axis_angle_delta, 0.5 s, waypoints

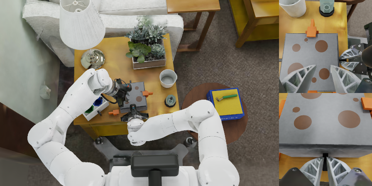R 393 57 40, 58 5 -82, 9 -100 0, 9. L 450 85 139, 3 -43 -90, -100 -8 0, 25. Camera -11 26 1423, 35 0 -94, -4 -100 -1

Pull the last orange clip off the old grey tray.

right gripper: 0.0
left position: 3.9 -9.2 -1.5; rotation: -0.98 -0.19 0.08 3.2; gripper: 2.6
